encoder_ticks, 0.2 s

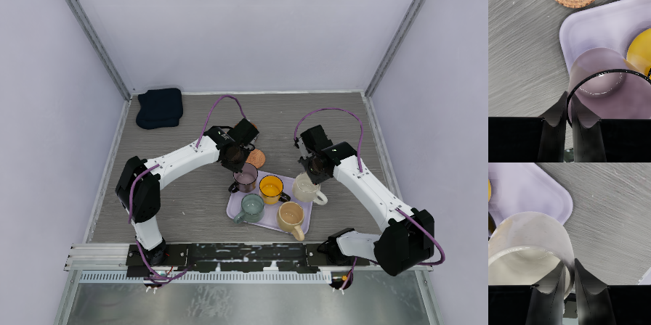R joints 24 71 58 -57 9 -5, 225 -240 143, 36 -1 -93, 41 -89 17, 8. L joints -47 104 85 -51 -9 -16, 277 34 123, 34 -15 -93, -49 -87 -4, 5. Camera -172 -19 962, 49 3 -87, 0 -100 -3
2316,2857,2705,1394,2153,1996,8,1511,3234,3016,1471,1946,1869,5

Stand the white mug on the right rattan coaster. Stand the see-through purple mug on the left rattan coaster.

2303,2948,2781,1412,2149,1983,0,1571,3247,3053,1482,1974,1928,0
